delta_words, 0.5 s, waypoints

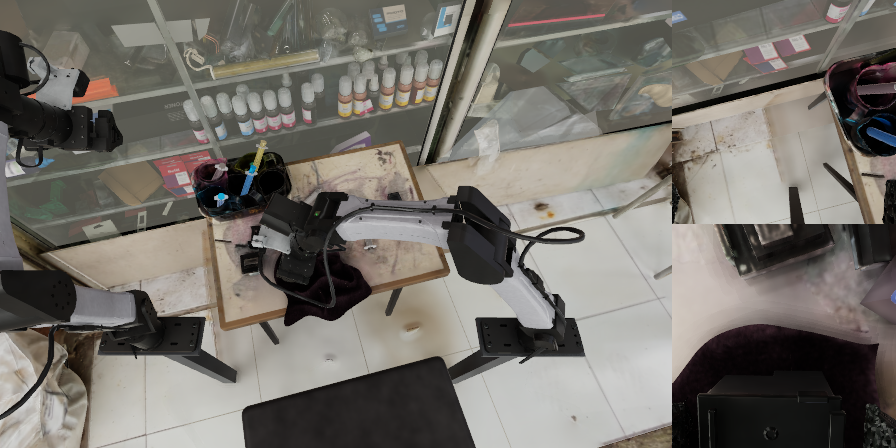R -104 796 336, -35 94 5, 17 1 99, 79. L -439 527 461, 0 87 49, 100 0 -2, 94. Camera 837, -1 88 48, 100 1 0

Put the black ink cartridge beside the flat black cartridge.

R away 1 tipaway 1 close 34 L right 0 close 23
